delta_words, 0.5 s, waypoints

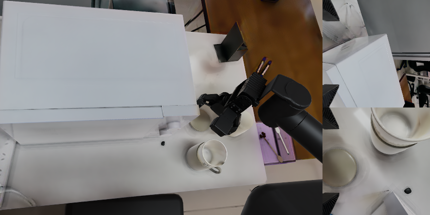R 380 813 244, -8 99 -12, -79 1 61, 108. L -230 506 143, 29 57 77, 94 -1 -35, 108. Camera 849, 26 91 32, 96 -27 0

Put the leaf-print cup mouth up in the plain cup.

R right 8 up 27 near 18 tipnear 17 cw 13 tipleft 24
